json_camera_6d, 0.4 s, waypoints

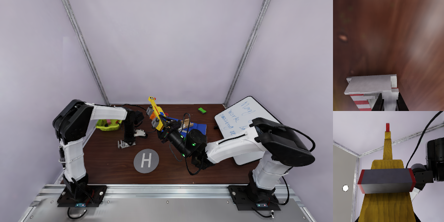R -33 44 521, -66 -65 38, -44 74 51, 44. L -238 211 747, -13 80 58, 26 60 -76, 15. Camera 651, -1 -78 -63
{"right": {"position": [-0.033, 0.044, 0.521], "rotation": [0.615, -0.169, 0.771, -0.435, 0.742, 0.510], "gripper": 0.044}, "left": {"position": [-0.238, 0.211, 0.747], "rotation": [0.957, -0.048, 0.287, 0.258, 0.595, -0.761], "gripper": 0.015}}

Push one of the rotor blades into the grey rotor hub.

{"right": {"position": [-0.036, 0.049, 0.529], "rotation": [0.628, -0.165, 0.761, -0.429, 0.743, 0.514], "gripper": 0.000}, "left": {"position": [-0.243, 0.171, 0.689], "rotation": [0.956, -0.167, 0.240, 0.292, 0.592, -0.751], "gripper": 0.000}}
